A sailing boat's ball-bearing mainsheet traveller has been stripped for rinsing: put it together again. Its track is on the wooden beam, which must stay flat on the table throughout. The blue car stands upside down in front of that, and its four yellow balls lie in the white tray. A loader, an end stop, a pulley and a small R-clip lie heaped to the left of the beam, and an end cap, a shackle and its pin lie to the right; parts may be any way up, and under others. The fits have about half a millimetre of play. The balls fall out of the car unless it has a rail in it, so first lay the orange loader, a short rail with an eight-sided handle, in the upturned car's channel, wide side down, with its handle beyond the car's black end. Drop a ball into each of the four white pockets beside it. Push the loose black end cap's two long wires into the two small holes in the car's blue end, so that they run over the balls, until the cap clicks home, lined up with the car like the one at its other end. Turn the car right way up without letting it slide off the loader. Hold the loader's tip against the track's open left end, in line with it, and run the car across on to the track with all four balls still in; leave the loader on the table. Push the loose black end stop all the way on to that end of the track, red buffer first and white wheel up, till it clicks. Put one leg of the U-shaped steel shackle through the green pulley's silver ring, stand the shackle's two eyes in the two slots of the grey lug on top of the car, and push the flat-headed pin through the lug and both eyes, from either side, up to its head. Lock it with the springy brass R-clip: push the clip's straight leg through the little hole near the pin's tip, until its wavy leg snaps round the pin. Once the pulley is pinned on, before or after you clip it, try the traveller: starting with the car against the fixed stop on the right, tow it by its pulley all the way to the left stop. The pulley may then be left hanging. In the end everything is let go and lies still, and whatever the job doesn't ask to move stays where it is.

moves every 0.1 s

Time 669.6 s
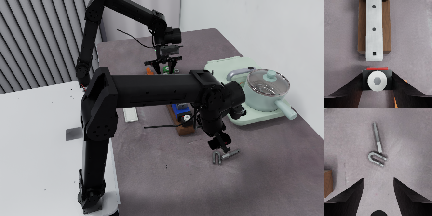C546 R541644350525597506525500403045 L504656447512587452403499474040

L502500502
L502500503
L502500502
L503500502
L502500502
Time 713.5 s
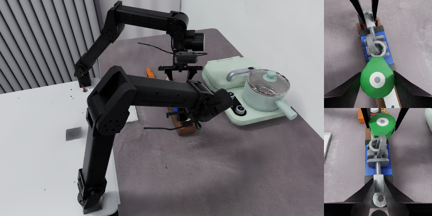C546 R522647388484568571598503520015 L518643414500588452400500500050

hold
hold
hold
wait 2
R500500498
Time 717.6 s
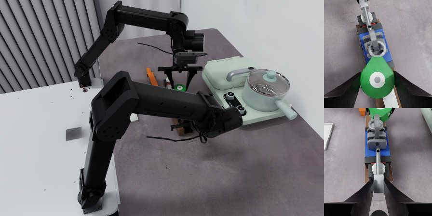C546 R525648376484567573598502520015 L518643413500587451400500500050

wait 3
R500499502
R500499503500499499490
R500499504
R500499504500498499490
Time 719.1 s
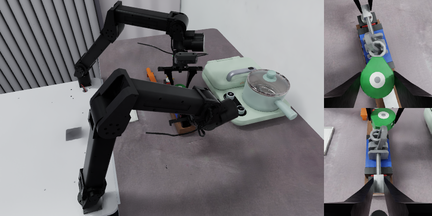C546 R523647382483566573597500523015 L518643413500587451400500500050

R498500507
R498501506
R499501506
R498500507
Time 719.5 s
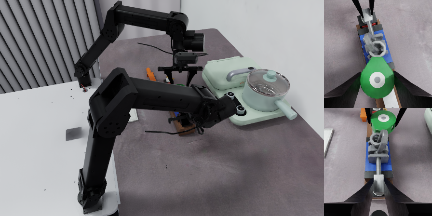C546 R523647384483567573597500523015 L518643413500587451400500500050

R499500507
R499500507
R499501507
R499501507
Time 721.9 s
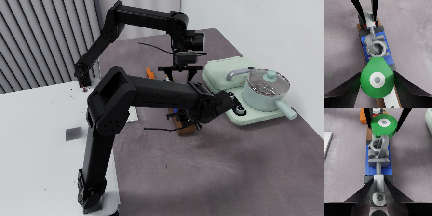C546 R522647388483567572597500522015 L518643414500588452400500500050

R498500509
R498500509
R500500500
hold
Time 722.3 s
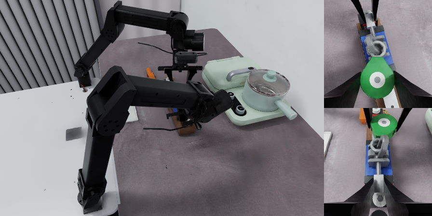C546 R522647388483567572598500522015 L518643414500588452400499499050

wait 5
R499500503
R499500505
R498500508
R498499511
R498499512
R500500500
R500500500500500500490
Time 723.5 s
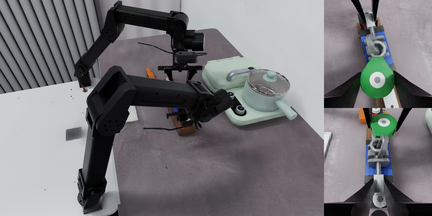C546 R522647388483567572598501522015 L518643414500588452400499499050

hold
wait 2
R500500498
R501500495
R503500491
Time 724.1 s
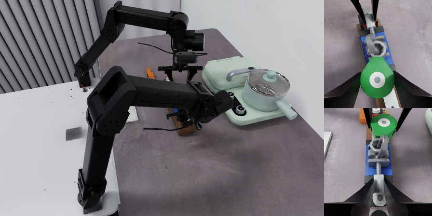C546 R522647388483567572598501522015 L518643413500587451400500500050

R503500487
R504499486 L500501503
R505499485 L500502506
R505500484 L500504509504499501490
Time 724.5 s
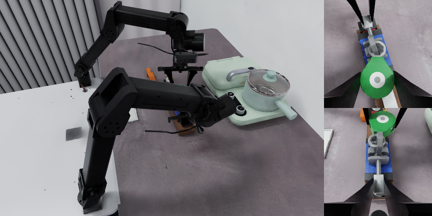C546 R523647384483567572597501522015 L518642411500586448400500501050

R505500483 L500504509504499501490
R505500483 L501504508504499500490
R505500484 L500504507504499500490
R504500486 L500504505
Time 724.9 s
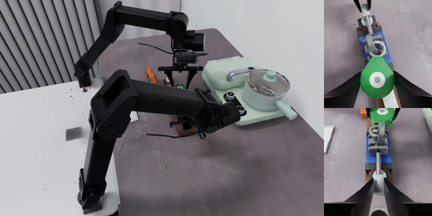C546 R524647379483567572597501522015 L518643412500587451400500500050

R504499488 L500502504
R503499492 L500500502
R502499495
R501500497
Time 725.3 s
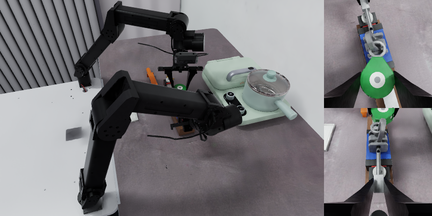C546 R524647377483567572597501522015 L518643413500587452400500500050

R502500497
R502500497
R501499497
R501499497
R501500497
R501500498
hold
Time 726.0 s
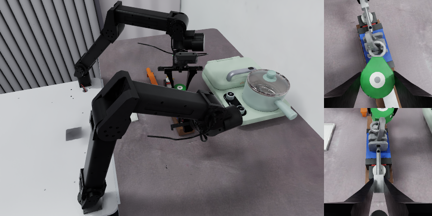C546 R525647377483567572597501522015 L518643413500588452400500500050

hold
hold
hold
R501501499501500500490
R501502499502500500490
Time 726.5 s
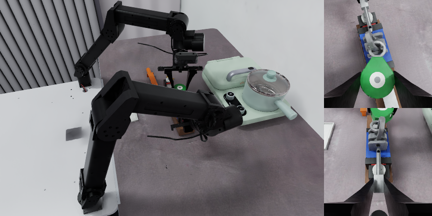C546 R525647376483567572598500522015 L518643413500588452400500500050

R501502499
R499502501
R499501502
R499500502
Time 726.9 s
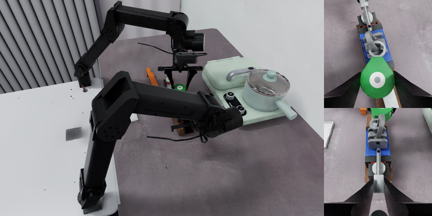C546 R525648376484567572598500522015 L518643413500588452400500500050

R499500502
R499500502
hold
hold
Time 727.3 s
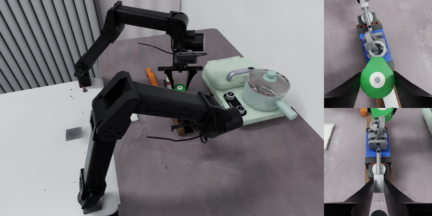C546 R525648376483566573598500522015 L518643413500588452400500500050

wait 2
R499499502
R499498503
R499498504501499500490
R499497504
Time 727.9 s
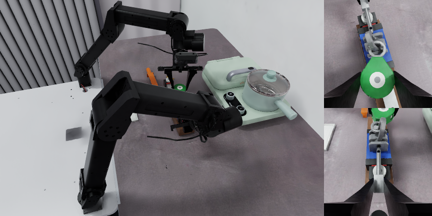C546 R524648377482566573597500523015 L518643413500588452400500500050

R499496505
R499496507
R499497508
R499498508
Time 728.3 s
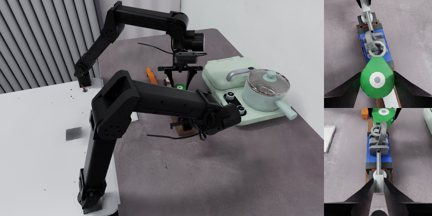C546 R524647379482566573597500523015 L518643413500588452400500500050

R498498508
R498498508
R498498507
R498498507
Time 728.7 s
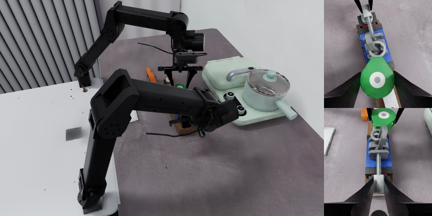C546 R523648382482565573597500524015 L518643413500588452400500500050

R498498507
R498498507
R498498507
R498497508
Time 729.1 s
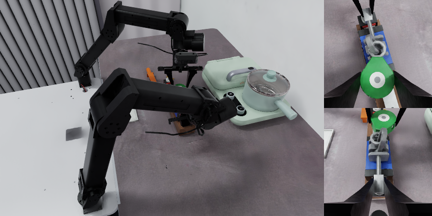C546 R523648384482566573597501523015 L518643413500588452400500500050

R498497508
R498498508
R498498509
R498498509
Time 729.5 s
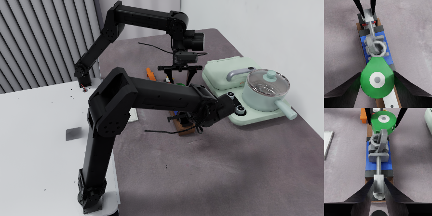C546 R522647386483566573597501522015 L518643414500588453400499499050

R498498511 L501500498
R500500500500500500490 L501500497
R500500500 L501500496
L501499496
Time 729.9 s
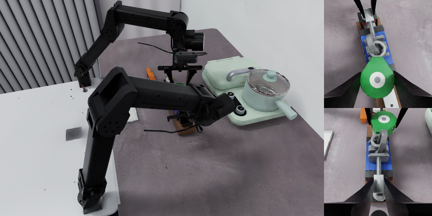C546 R522647386483566573597501522015 L518643415500588453400499499050

L501499496
L501499497
L501499497
L501499497
L501499498
L500499498
L500499498
L500499498
R499500502 L500499498
R498500504 L500499498
R498500507 L500499498
R497500510 L500500498
R497500510 L500499498
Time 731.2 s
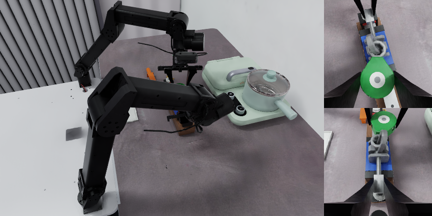C546 R522647386483567573598501522015 L518643414500588453400500499050

R500500500 L500499498
R500500500500500500490 L500499498
L500499498
L500499498
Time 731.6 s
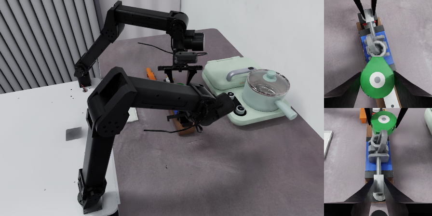C546 R522647386483567573598501522015 L518643414500588453400500499050

L500499498
R500500498 L500499498
R501500494 L500499498
R503499490 L500499498
R504499487
R504500485 L499501502
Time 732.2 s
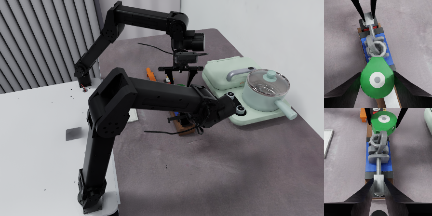C546 R523647384483566573597501522015 L518642412501586449400501501050

R505500483 L498502506
R505500482 L499503509504499502490
R505500481 L499504508504499501490
R505500485 L499504507503499501490
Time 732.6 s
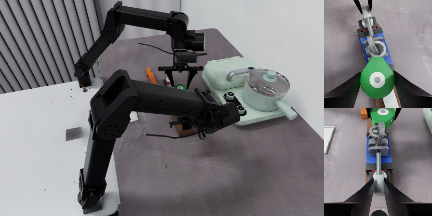C546 R524648379483566573598501522015 L518643412500586450400500501050

R504499488 L499503506
R503499492 L500500504
R502498495 L500500503
R502499496
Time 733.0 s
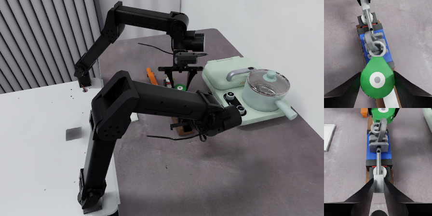C546 R524648377483566573597501522015 L518643413500587451400500500050

R502499496
R502499496
R502499496
R502499497
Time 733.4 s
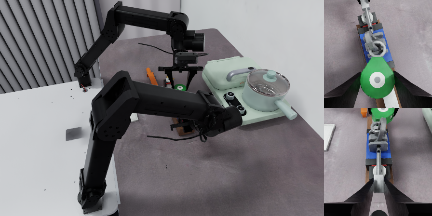C546 R525648377483566573598501522015 L518643413500587451400500500050

R501499498
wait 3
R500500501
R500499502500500499490
R500499503501499499490
R499499504
R498499506
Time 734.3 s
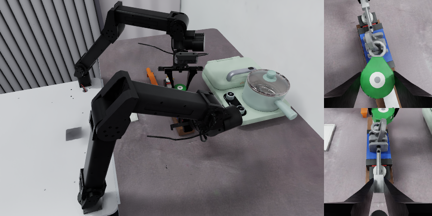C546 R524647377483566573597501523015 L518643413500587451400500500050

R498499508502499500490
R498499509
R497499509
R496500510
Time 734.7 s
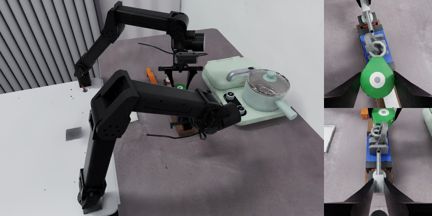C546 R524647379483566573597500523015 L518643413500587451400500500050

R497500510
R497499509
R497498509
R497498510
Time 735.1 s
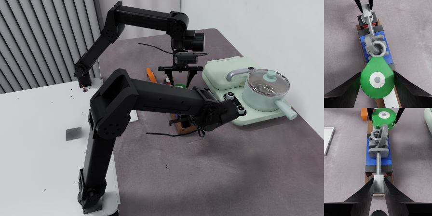C546 R523647382482566573597500523015 L518643413500587451400499500050

R497498509
R497498509
R497498509
R497498509
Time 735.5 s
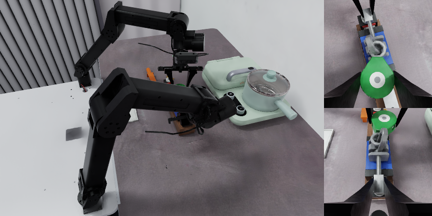C546 R523647384482566573597500523015 L518643413499587451400499500050

R497498510
R497498510
R497498510
R497498511
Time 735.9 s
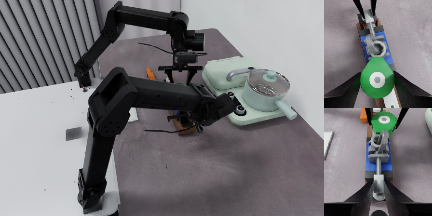C546 R522647386483566573597501523015 L518643414499588452400499500050

R497499512 L500500498
R500500500500500500490 L500500497
R500500500 L501500496
L501500496
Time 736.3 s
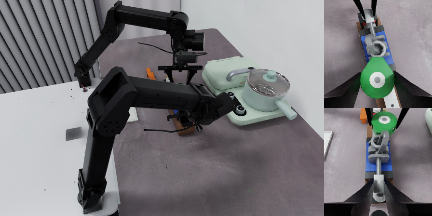C546 R522647386483567572597501522015 L518643415500588452400499500050

R499500502 L500500496
R499500502 L500499497
R499500502 L500499497
L500500498
L500500498
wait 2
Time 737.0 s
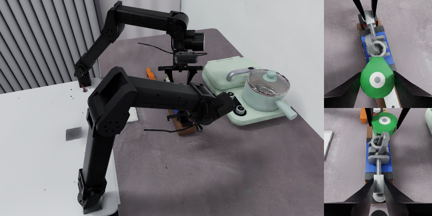C546 R522647386483567572597501522015 L518643414500588452400500500050

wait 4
R499500502
R499500504
R498500507
R497500509
R498500509
R500500500
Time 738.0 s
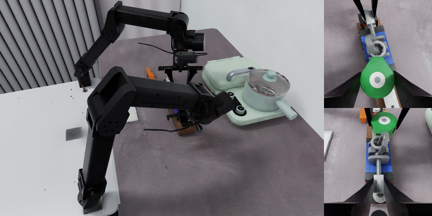C546 R522647387483567572598501522015 L518643414500588452400499499050

R500500500500500500490
L500499498
hold
R499500503
R499500504
R498500507
R497500510
R497500511
R500500500
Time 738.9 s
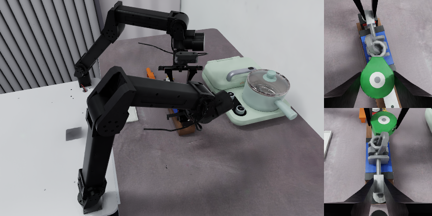C546 R522647387484568571598501521015 L518643414499588452400499499050

R500500500500500500490
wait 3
R500500497
R501500494
R503500489
R503499486
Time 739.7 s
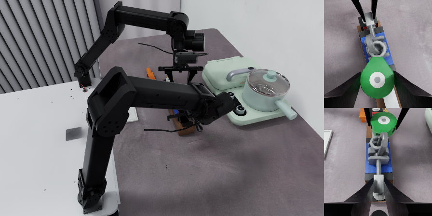C546 R522647385483568572598501522015 L518643412500586450400500500050

R504500483 L499501503
R504500482 L500502508503499500490
R505500481 L500503509504499500490
R505500482 L500503508504499500490
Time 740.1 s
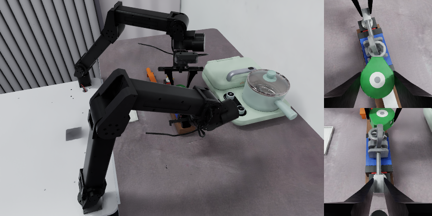C546 R524647380483568572598502522015 L518642412499586449400500501050

R504500485 L500503508504499500490
R503500487 L500502506503500500490
R501500492 L499501504
R500500495 L500501503
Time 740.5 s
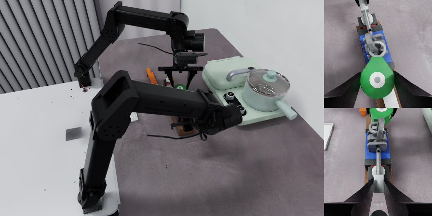C546 R525648377483568572598501522015 L518643413500587451400500501050

R500499496
R500499496
R500499496
R500499497
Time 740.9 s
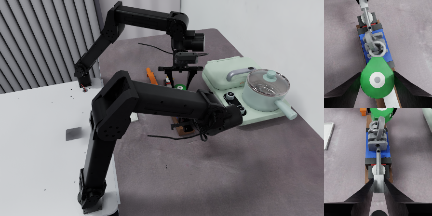C546 R525647377483568572598501522015 L518643413500587451400500501050

hold
hold
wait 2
R499500501
R498501503501500500490
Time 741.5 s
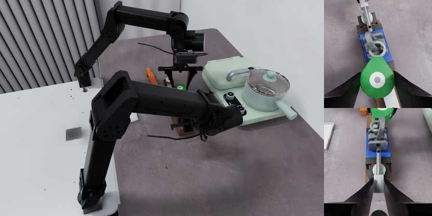C546 R525647376483568572598501522015 L518643413500587451400500501050

R498502504502499500490
R498503506
R498502507502499500490
R497502508
